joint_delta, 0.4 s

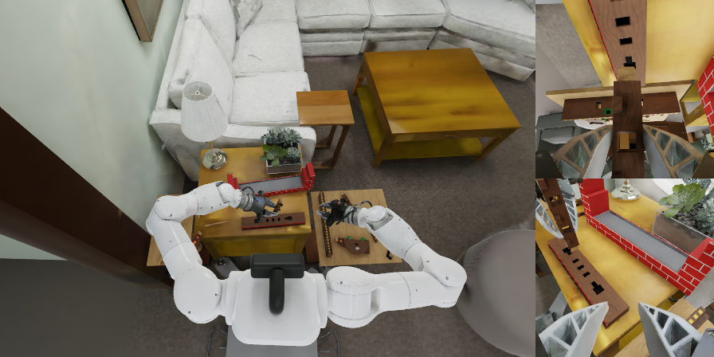R joints -52 -11 19 -96 53 -1 30, 420 -228 183, 45 64 -63, 82 -57 0, 35. L joints 7 -55 40 -74 116 17 34, 435 -18 150, 1 -78 -63, 100 -2 4, 24. Camera -98 8 1389, 50 1 -87, 0 -100 -1

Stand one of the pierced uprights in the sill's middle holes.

R478504486519519512446499 L595493478596460608528476
